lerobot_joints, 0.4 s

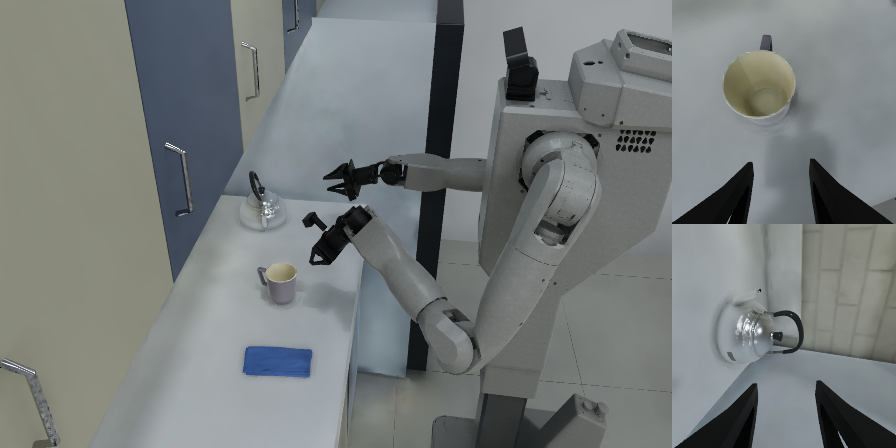R joints 12 -35 0 109 57 -12 22, 595 -374 211, 95 0 -31, 31 0 95, 41. L joints 20 16 -44 -104 70 54 -59, 574 -40 167, 60 -18 -78, -28 -96 1, 41. Torso joints -85. Base. Camera 270 1457 1325, 13 -81 -56, -99 -16 0
{"right_j1.pos": 11.5, "right_j2.pos": -34.9, "right_j3.pos": 0.3, "right_j4.pos": 109.4, "right_j5.pos": 57.0, "right_j6.pos": -11.6, "right_j7.pos": 22.5, "right_grip.pos": 46, "left_j1.pos": 19.7, "left_j2.pos": 16.3, "left_j3.pos": -43.7, "left_j4.pos": -103.9, "left_j5.pos": 70.4, "left_j6.pos": 54.2, "left_j7.pos": -59.2, "left_grip.pos": 45, "t1.pos": -85.4, "forward.pos": 0.0, "left.pos": 0.0, "turn_left.pos": 0.0}

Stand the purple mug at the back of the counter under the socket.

{"right_j1.pos": 11.5, "right_j2.pos": -34.9, "right_j3.pos": 0.3, "right_j4.pos": 109.4, "right_j5.pos": 57.0, "right_j6.pos": -11.6, "right_j7.pos": 22.5, "right_grip.pos": 46, "left_j1.pos": 19.7, "left_j2.pos": 16.3, "left_j3.pos": -43.7, "left_j4.pos": -103.9, "left_j5.pos": 70.4, "left_j6.pos": 54.2, "left_j7.pos": -59.2, "left_grip.pos": 47, "t1.pos": -85.4, "forward.pos": 18.6, "left.pos": 6.9, "turn_left.pos": 0.0}
